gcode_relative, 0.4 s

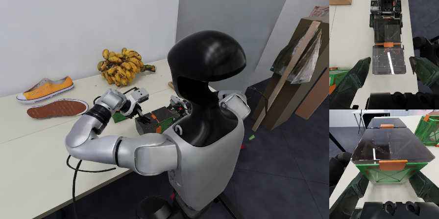R 262 -79 37, 6 90 -42, 100 -7 0, 73. L 267 26 114, -5 -64 -77, -100 7 1, 80. Camera -175 232 572, 62 -43 -66, -57 -83 0

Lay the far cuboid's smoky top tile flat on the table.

T1 G91 G1 X0.0 Y0.0 Z0.0 A0.0 B0.0 C0.0 S60.1
T2 G91 G1 X-0.7 Y0.4 Z-5.0 A-0.2 B0.1 C0.2 S81.8
